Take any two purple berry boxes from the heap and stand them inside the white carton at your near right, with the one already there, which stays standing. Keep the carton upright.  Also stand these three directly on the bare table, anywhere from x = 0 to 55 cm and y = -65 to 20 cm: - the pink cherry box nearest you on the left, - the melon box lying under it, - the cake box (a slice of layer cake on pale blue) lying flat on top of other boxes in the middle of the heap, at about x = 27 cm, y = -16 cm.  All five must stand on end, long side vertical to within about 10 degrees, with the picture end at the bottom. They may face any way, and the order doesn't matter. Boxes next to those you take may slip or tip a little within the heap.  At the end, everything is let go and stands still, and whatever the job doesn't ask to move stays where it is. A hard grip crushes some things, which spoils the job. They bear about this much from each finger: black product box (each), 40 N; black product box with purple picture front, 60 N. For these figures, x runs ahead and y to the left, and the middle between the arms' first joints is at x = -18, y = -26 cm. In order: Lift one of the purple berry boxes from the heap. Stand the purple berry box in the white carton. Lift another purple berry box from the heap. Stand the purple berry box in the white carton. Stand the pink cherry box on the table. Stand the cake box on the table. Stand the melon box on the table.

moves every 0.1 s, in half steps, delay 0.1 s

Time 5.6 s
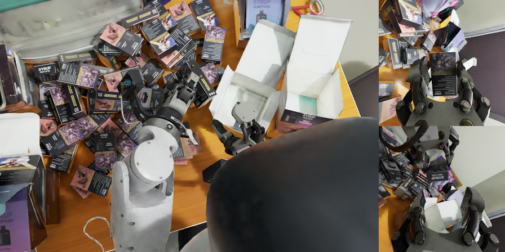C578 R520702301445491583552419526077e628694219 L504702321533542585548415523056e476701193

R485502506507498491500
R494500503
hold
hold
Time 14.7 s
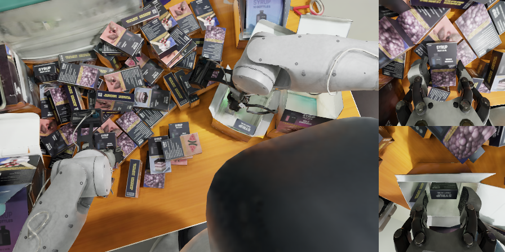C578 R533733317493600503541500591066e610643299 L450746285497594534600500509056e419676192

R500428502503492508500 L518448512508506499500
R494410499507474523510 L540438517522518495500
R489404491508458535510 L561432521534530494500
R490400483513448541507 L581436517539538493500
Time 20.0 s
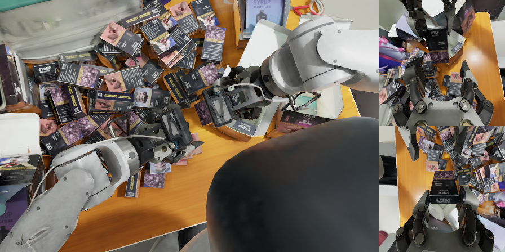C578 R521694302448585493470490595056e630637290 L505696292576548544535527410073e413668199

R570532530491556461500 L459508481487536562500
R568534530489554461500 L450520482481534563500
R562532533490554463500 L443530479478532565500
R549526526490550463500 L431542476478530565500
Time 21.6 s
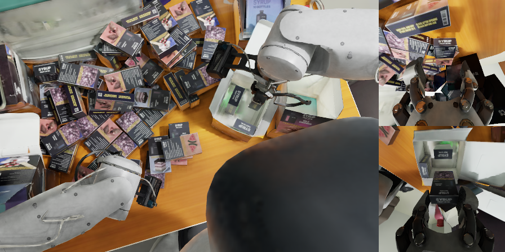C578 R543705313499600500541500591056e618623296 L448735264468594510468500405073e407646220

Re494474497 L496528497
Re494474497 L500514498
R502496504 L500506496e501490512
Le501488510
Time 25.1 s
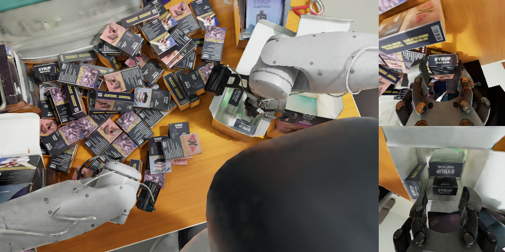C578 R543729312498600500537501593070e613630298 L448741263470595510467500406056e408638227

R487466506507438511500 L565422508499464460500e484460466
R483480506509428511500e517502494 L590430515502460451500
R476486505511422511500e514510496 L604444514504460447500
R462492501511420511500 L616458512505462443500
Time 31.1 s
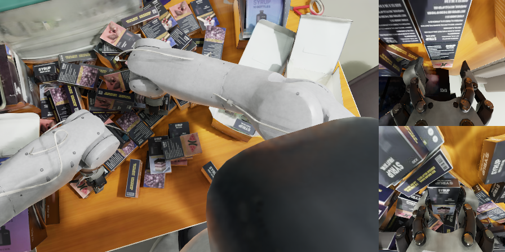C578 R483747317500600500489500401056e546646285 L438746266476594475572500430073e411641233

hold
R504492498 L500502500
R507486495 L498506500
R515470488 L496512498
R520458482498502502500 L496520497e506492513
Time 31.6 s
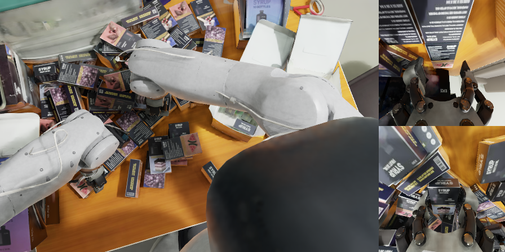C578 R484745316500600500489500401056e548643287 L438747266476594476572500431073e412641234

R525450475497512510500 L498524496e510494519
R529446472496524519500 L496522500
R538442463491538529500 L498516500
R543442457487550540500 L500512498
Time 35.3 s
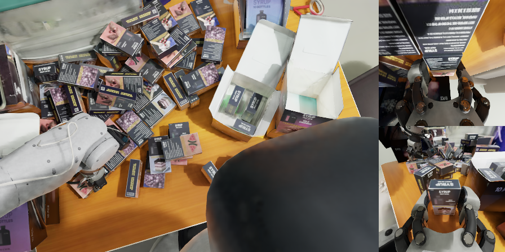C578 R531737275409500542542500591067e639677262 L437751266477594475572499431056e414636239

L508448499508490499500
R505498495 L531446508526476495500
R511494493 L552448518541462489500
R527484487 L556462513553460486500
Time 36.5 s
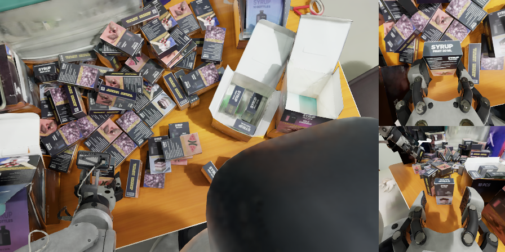C578 R543730270409500542542500591074e647668259 L450737270493575566599515494056e402639198

L485514476537490492500
L483514476539492489500
L481512478543492487500
L481520478535494490500
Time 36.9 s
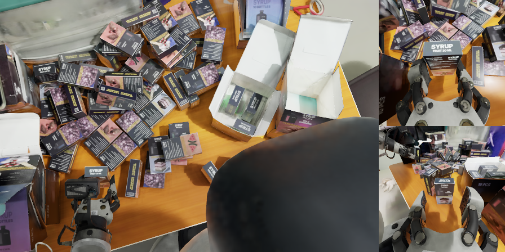C578 R543730270409500542542500591074e647668259 L447738267492550586600507505056e403645194

L486526482529496492500
L493528489516498496500
L497534492504500498500
L498522498
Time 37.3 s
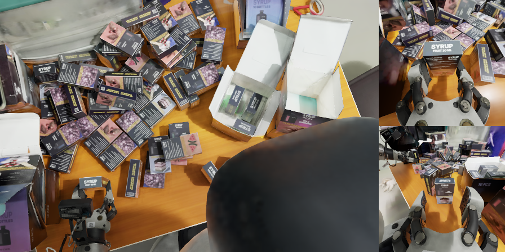C578 R543730269409500542542500591074e647668259 L445742265492534594600500508056e406654195

L498514498
L500506500
hold
hold
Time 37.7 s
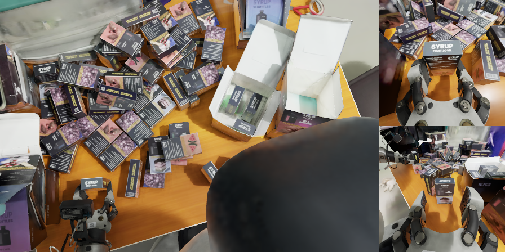C578 R543730269409500542542500591074e647668259 L445745265493534594600500508056e407656196

hold
L500500500500498500518
L500500500500498500518
L500500500500500500513
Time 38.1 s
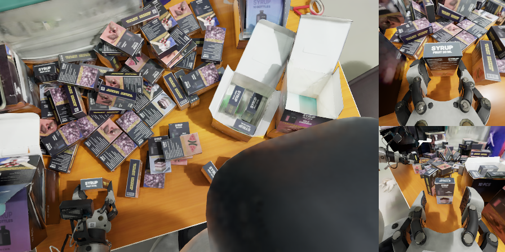C578 R543730269409500542542500591074e647668259 L444745265492534594600500508066e407656196

hold
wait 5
L501498494
L502496486
L502490468
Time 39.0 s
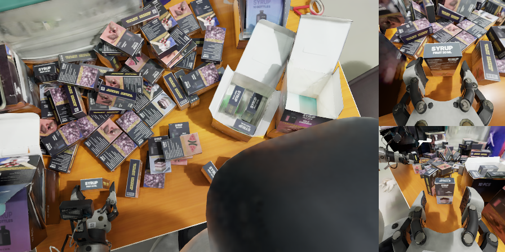C578 R543730269409500542542500591074e647668259 L445744264492534594600500508073e407656195

L503484455
L506484447
L506482445
L505488457
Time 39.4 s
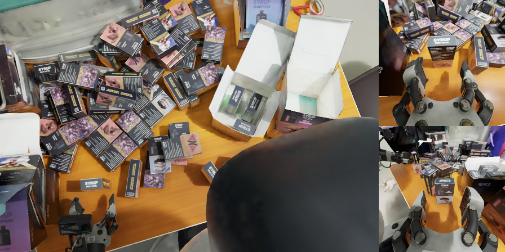C578 R543730269409500542542500591074e647668259 L445741256492533594600500508073e406654192

L503494471
L503496488e500496484
L501500494e500498486
hold
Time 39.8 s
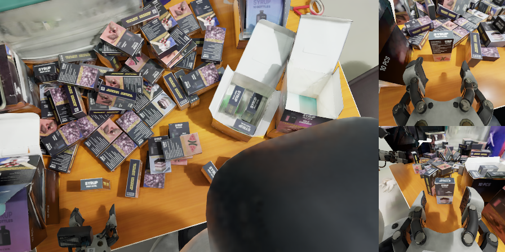C578 R543730269409500542542500591074e647668259 L446739251492534594600500508073e406652189

hold
hold
hold
hold
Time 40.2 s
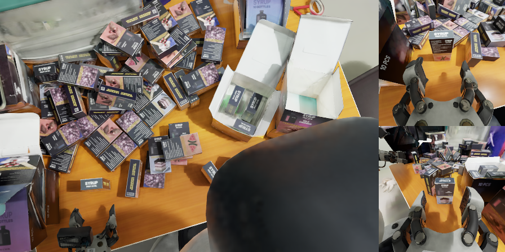C578 R543730269409500542542500591074e647668259 L446739251492534594600500508073e406652189

hold
hold
hold
hold
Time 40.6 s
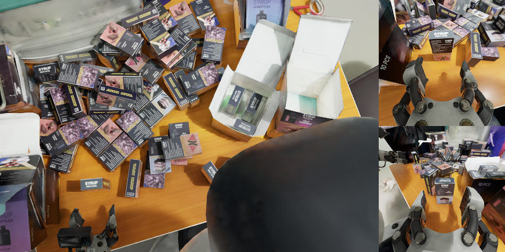C578 R543730269409500542542500591074e647668259 L446739250492534594600500508073e406652189

hold
hold
hold
hold
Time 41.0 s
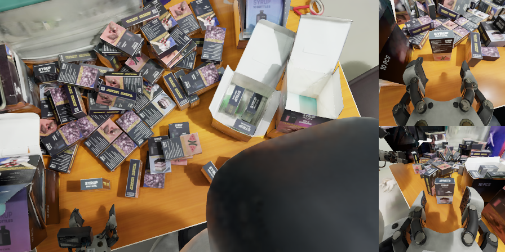C578 R543730269409500542542500591074e647668259 L446739250492534594600500508073e406652189

hold
hold
hold
hold
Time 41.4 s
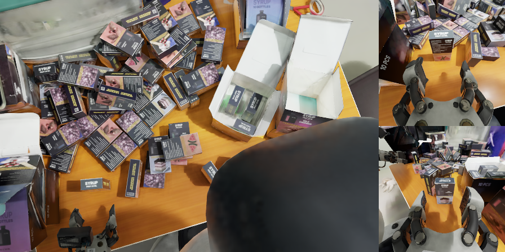C578 R543730269409500542542500591074e647668259 L446739250492534594600500508073e406652189

done
